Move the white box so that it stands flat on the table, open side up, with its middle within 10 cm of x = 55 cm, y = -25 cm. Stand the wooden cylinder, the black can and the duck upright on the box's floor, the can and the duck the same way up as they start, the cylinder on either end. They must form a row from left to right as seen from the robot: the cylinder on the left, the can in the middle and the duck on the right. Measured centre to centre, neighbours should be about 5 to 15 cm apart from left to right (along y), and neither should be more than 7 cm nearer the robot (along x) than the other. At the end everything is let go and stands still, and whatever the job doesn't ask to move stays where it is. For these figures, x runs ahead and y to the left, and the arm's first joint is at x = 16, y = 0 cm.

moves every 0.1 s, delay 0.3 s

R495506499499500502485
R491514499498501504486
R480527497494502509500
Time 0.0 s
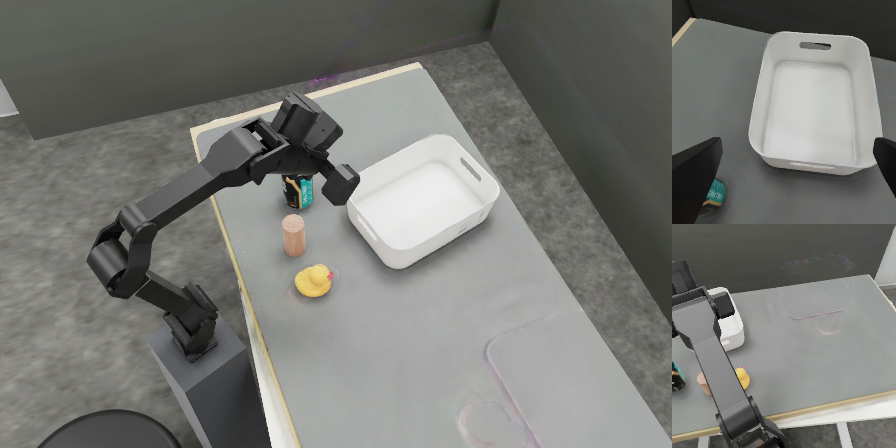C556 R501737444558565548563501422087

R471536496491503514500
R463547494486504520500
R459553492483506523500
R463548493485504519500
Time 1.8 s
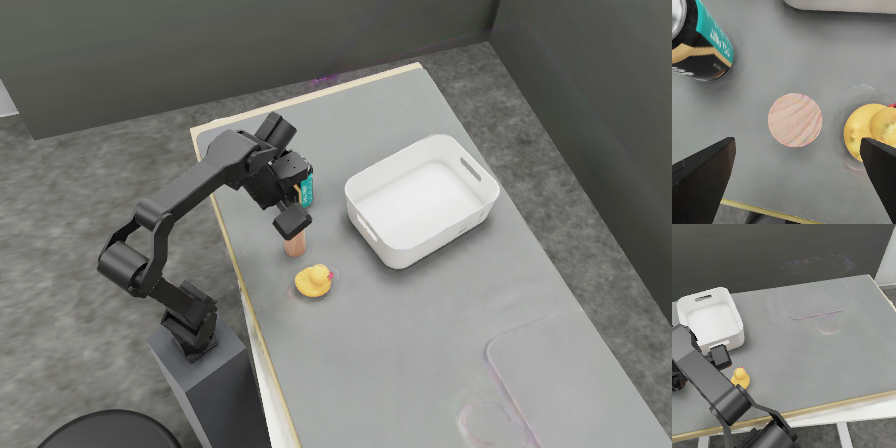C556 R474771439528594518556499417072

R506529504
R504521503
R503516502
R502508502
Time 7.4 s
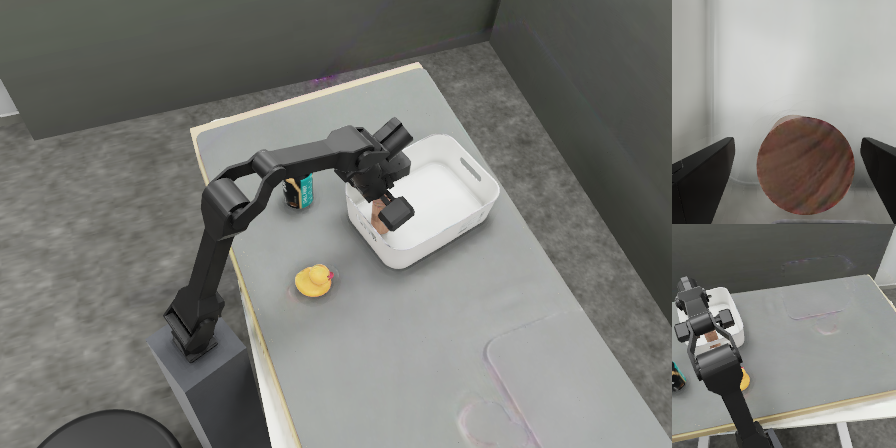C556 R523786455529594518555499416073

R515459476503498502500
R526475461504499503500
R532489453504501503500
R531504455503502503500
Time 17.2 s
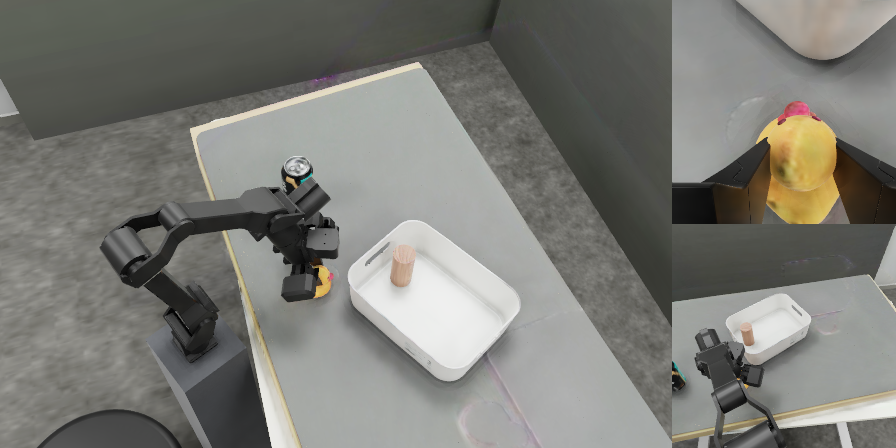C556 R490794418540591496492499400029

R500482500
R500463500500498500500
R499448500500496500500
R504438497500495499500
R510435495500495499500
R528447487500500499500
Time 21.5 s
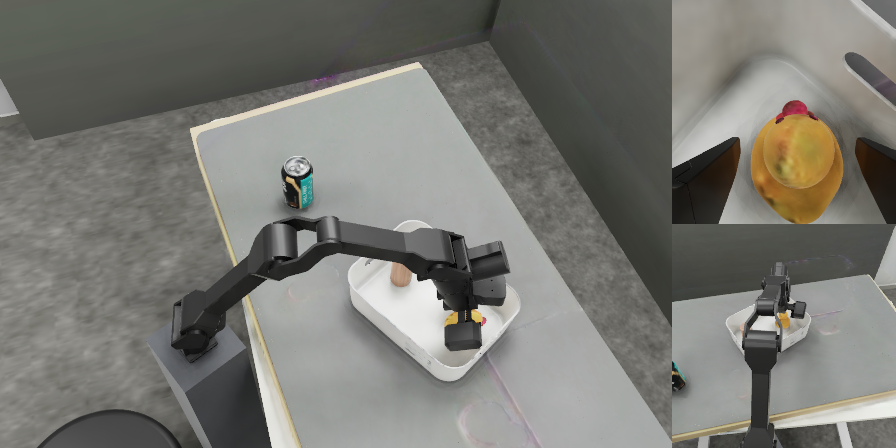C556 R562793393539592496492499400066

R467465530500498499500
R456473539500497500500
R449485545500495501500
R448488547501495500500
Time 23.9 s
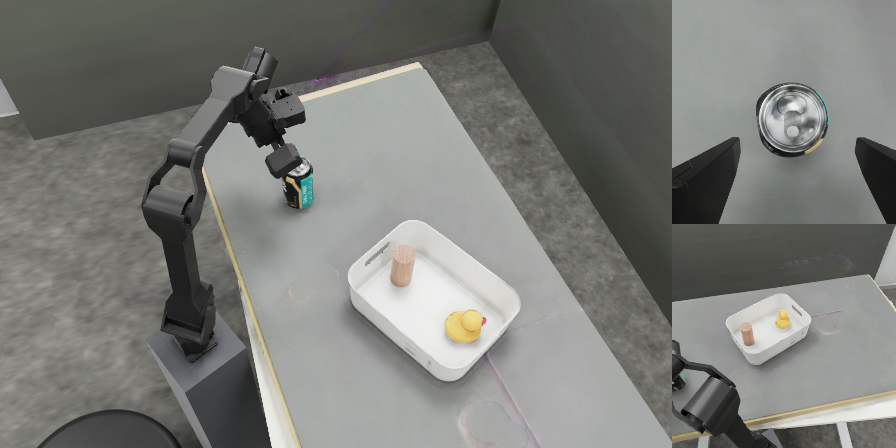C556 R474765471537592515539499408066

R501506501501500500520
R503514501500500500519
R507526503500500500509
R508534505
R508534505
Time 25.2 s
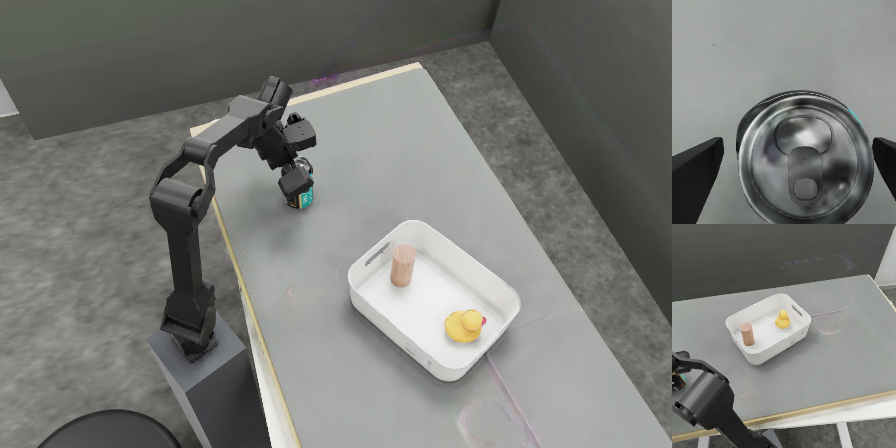C556 R479784473537592515539499408086

R500500500501500500472
R500500500501500500486
hold
hold
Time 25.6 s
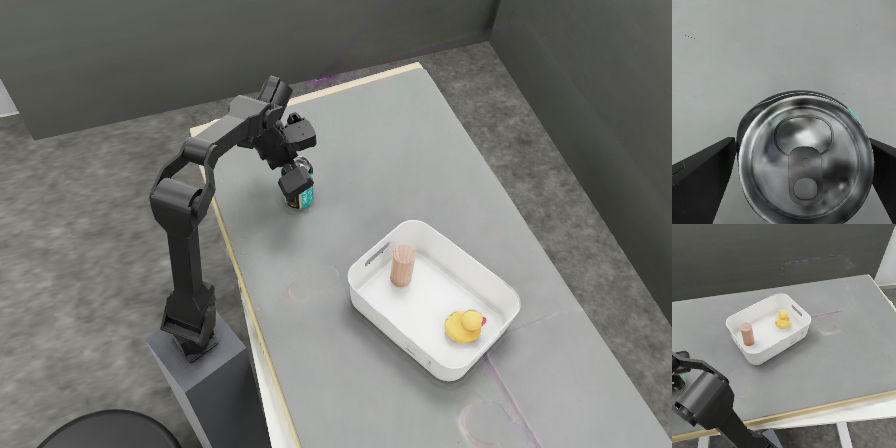C556 R479784473537592515539499408067

hold
R500493499499500500506
R500484499
R508471490500502500500
R515463481500503500500
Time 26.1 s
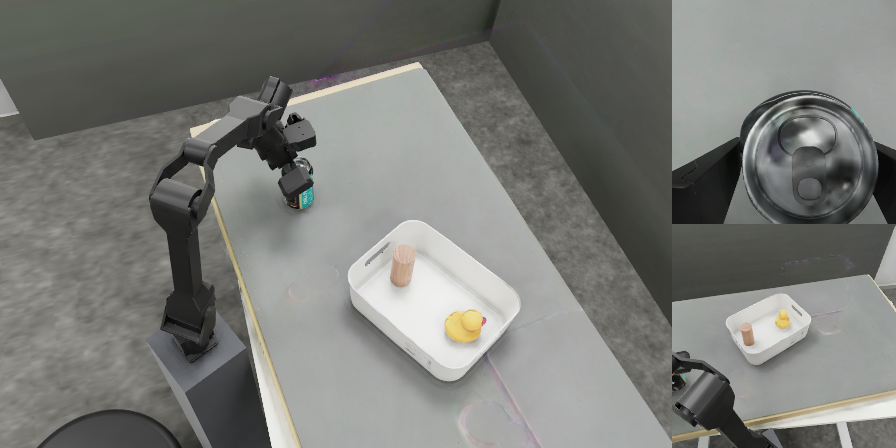C556 R479784473537592516539500408062

R527463467500507499500
R533469459500510499500
R538476453500512500500
R539479452500512500500
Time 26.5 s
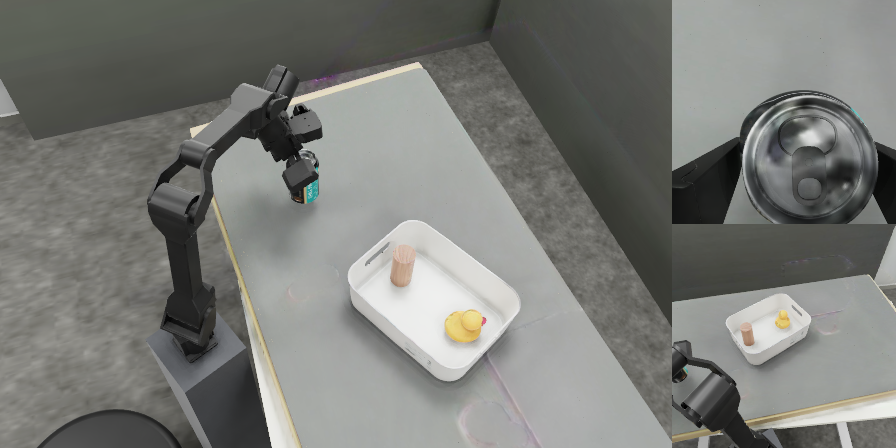C556 R483772468538592514536499407062

R539481452500511500500
R539482451500511499500
R539482452500511499500
R539482451500512500500
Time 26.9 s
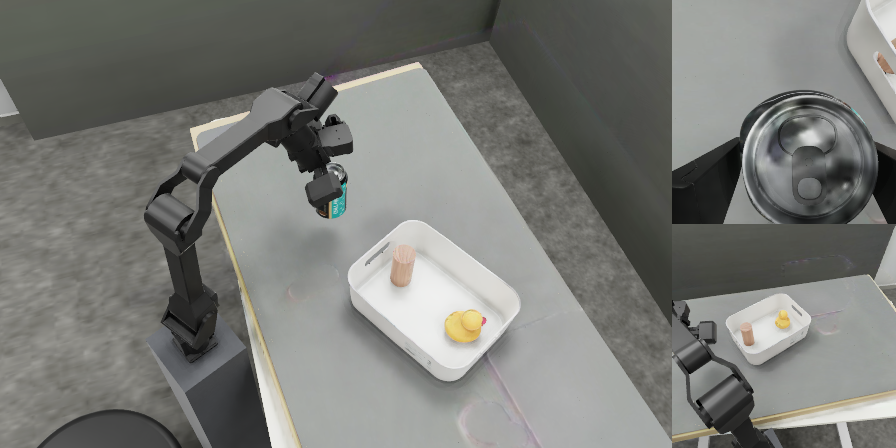C556 R498763450539592507521499402062

R539483452500511500500
R540484452500511500500
R543489454500510500500
R545492456500510499500
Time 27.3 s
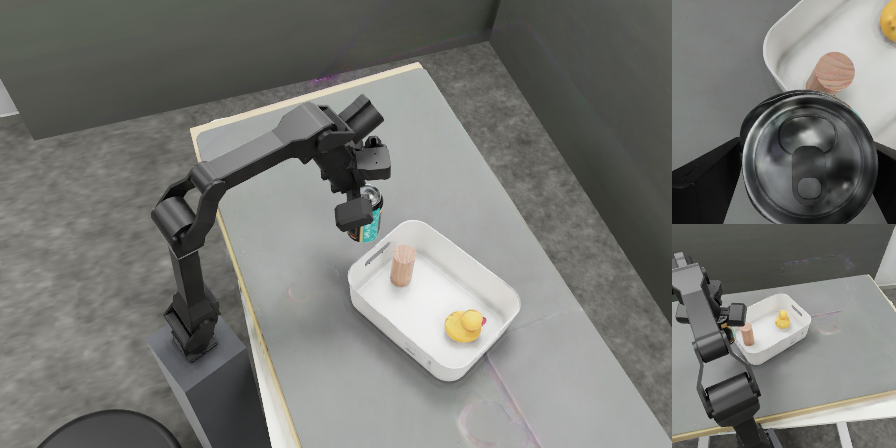C556 R514755431540592501505499400062

R544501466500507499500
R540510476500504500500
R529513488
R520512496
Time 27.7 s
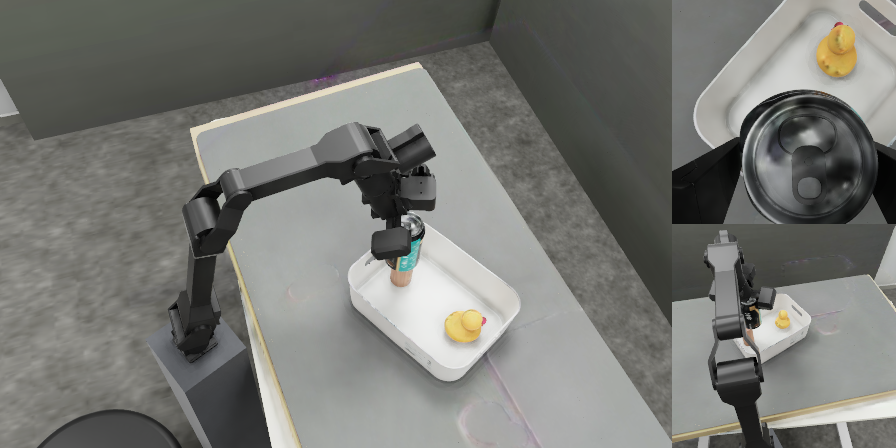C556 R531752413540591496491499400062

R510506500
R504501499
hold
hold
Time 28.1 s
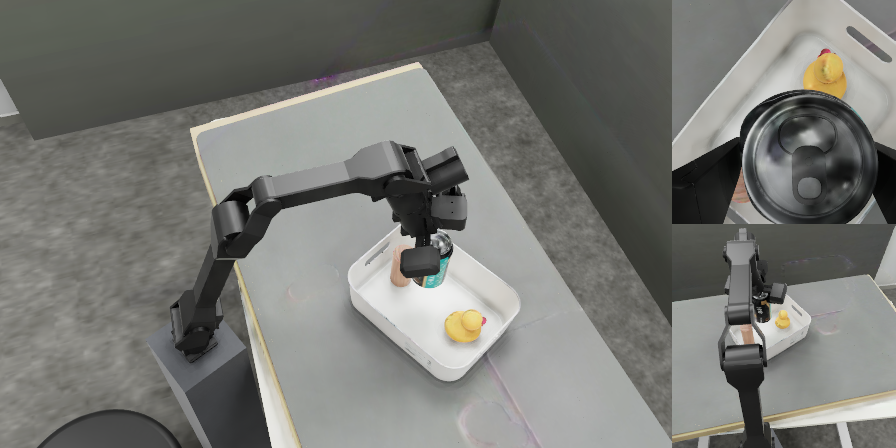C556 R542757408540592495489499401062

hold
hold
R501508500
R502515500
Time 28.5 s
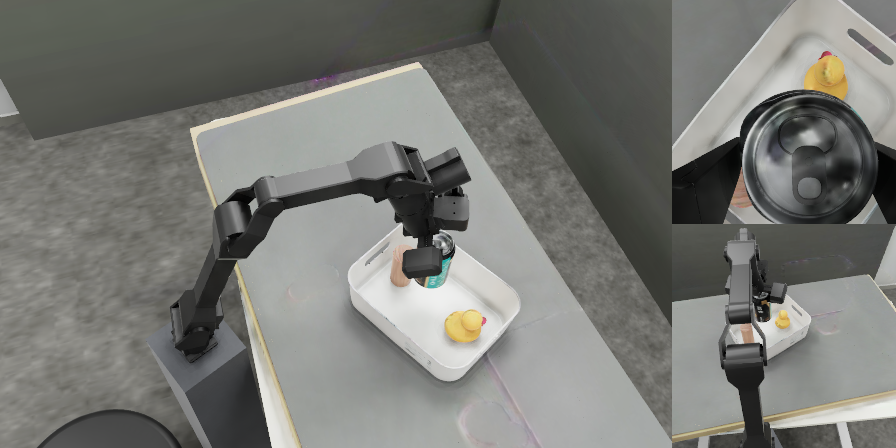C556 R543757408540592495489500401062

R504531500
R506540500
R506544500
R506540500
R503530500
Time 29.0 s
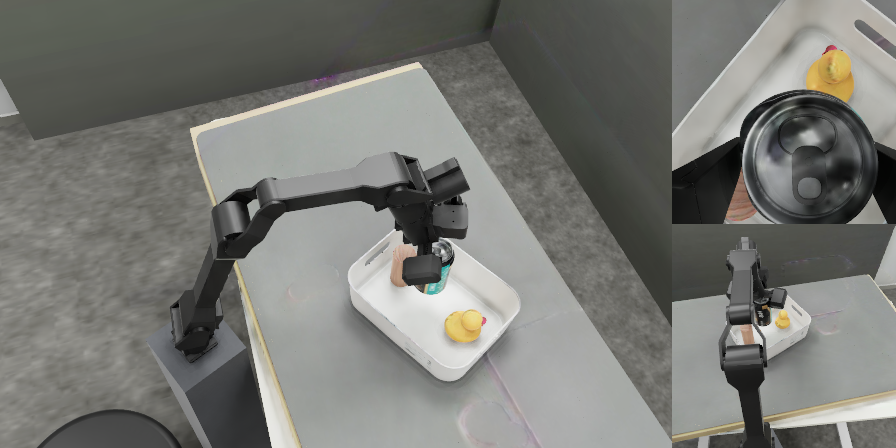C556 R543763408540592495489500401062

R502523500
R501516500
R501512500
R501506500
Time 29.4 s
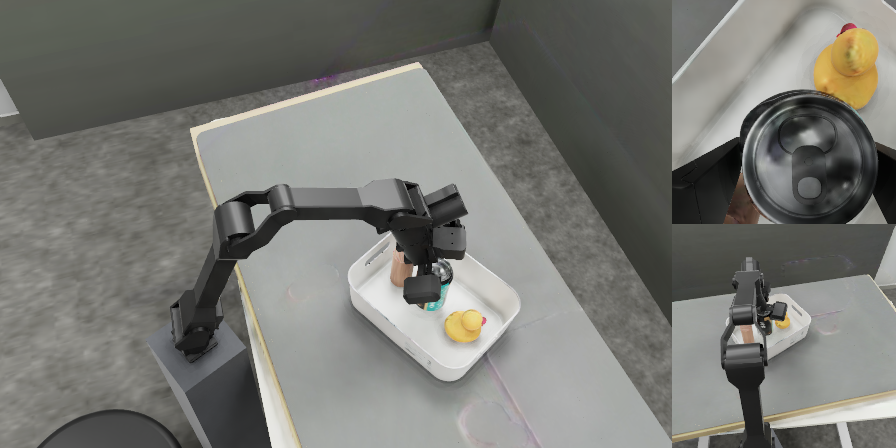C556 R545780408540592495489500401062

R500502501
hold
hold
R499499500500501500524
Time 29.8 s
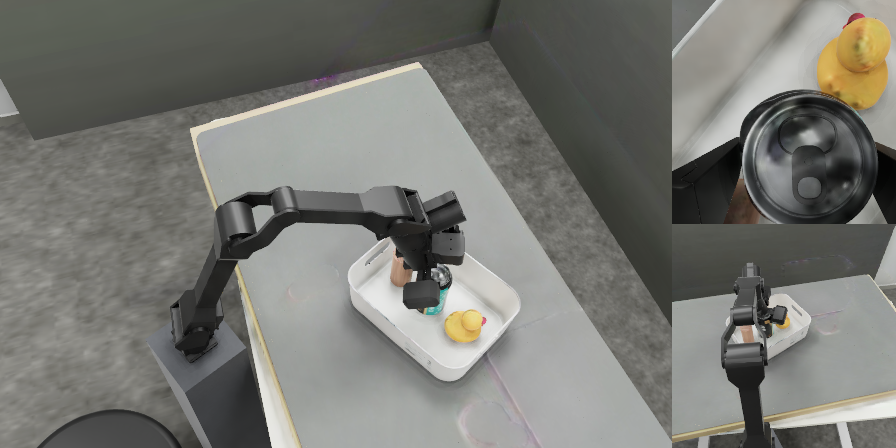C556 R545783408540592495489500401062

R499498500500500500524
R499497500500500500514
R500497500
R499492500
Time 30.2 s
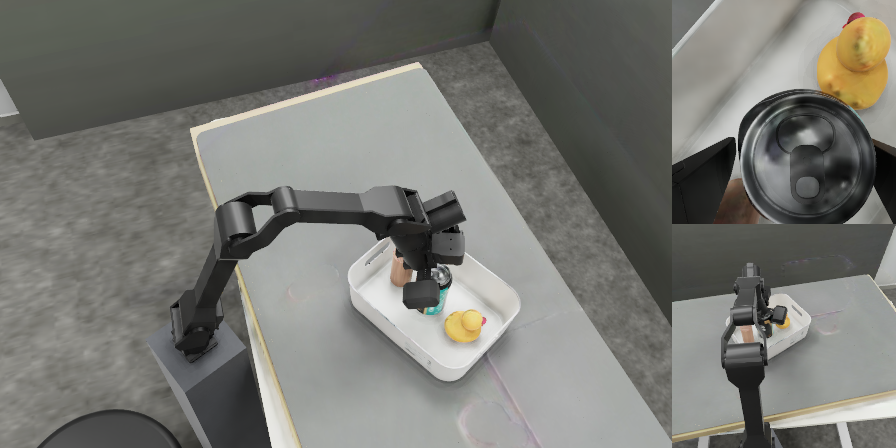C556 R545783408540592495489500401080

R497490499
R491473501
R487459501
R486453501
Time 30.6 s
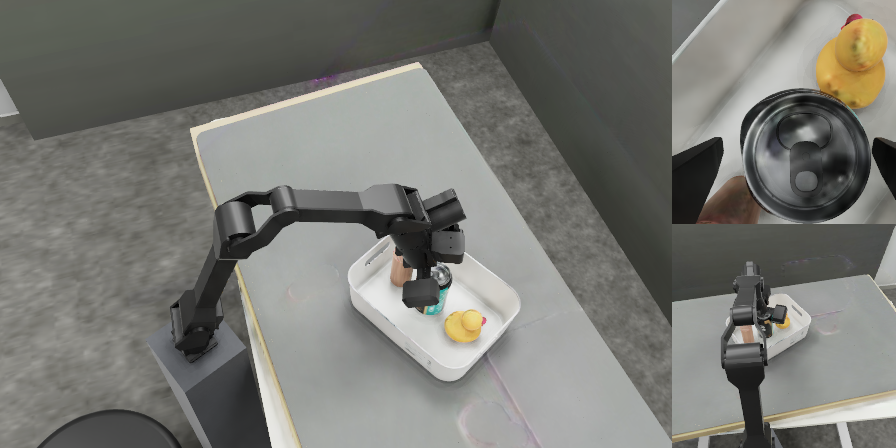C556 R544781408540592495489500401086

R487456501
R490467500
R493476500
R497489500
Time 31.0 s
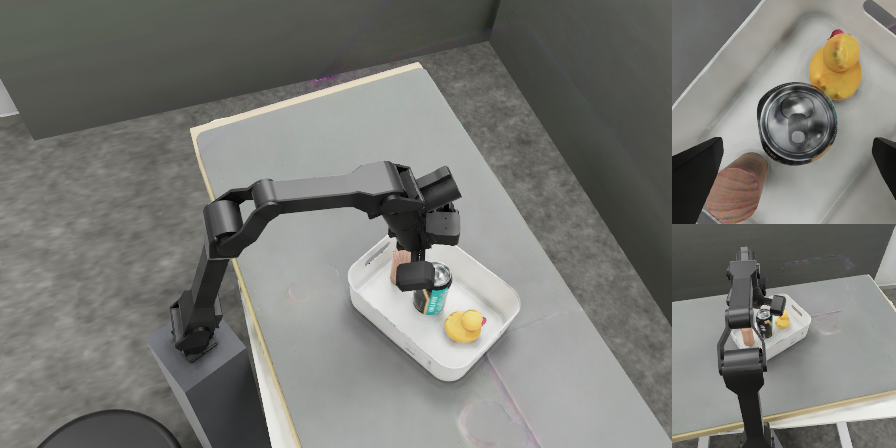C556 R540766409540592495489499401086

R499497501
hold
hold
hold
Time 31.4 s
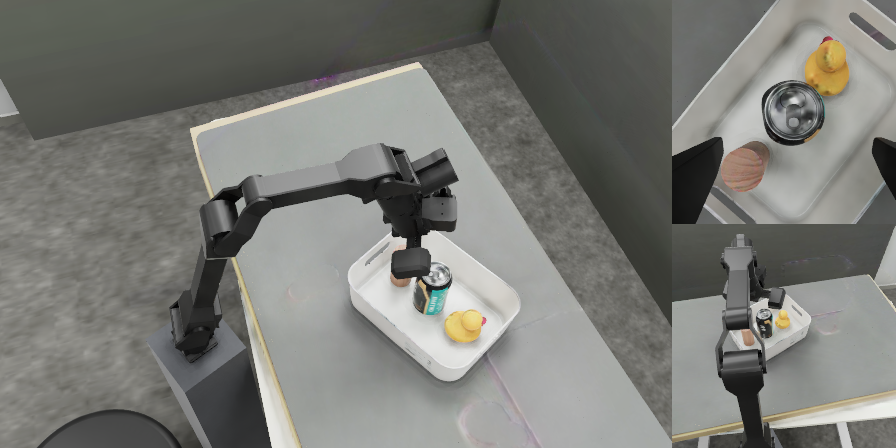C556 R538758409540592495489499401086

hold
hold
hold
hold
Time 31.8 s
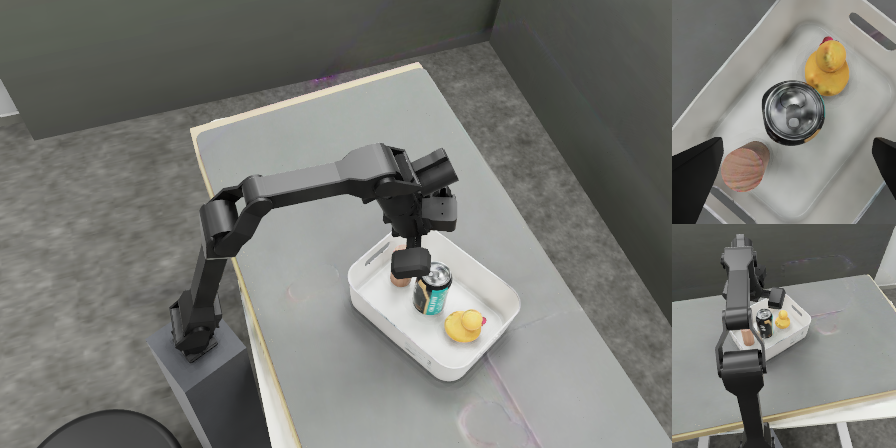C556 R538758409540592495489499401086

hold
hold
hold
hold
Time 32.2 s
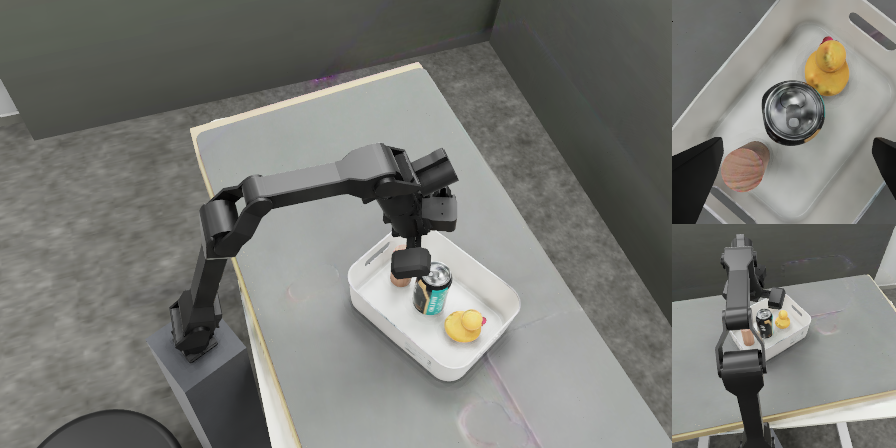C556 R538758409540592495489499401086

hold
hold
hold
hold
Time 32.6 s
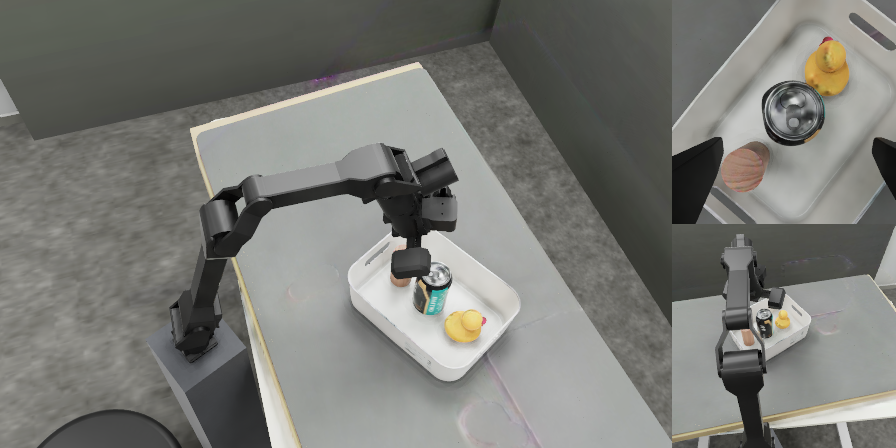C556 R538758409540592495489499401086

done
